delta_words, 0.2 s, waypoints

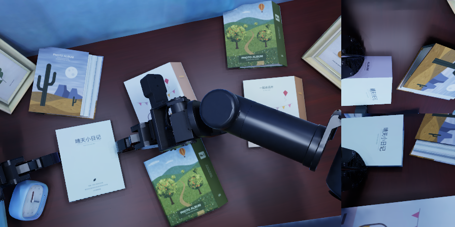R -127 931 85, -62 77 -15, 75 64 17, 0. L -296 930 57, 50 81 30, 81 -56 19, 0. Camera 950, 0 98 18, 100 0 0

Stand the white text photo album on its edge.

R left 3 up 1 ccw 1 L right 13 up 2 away 2 tipaway 0
